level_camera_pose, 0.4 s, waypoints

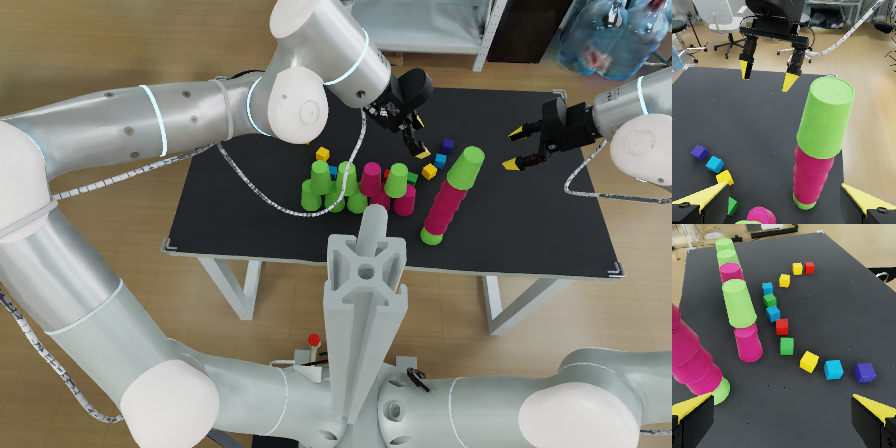R 410 723 622, -67 71 22, 33 2 94, 84. L 167 611 557, 66 75 4, 7 -1 -100, 72. Camera 962, 0 86 51, 100 0 0
R602681405433571522533502594084 L542653389566575504507499400072

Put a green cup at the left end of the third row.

R585680382414544528532501595084 L568647381554584501502499400072
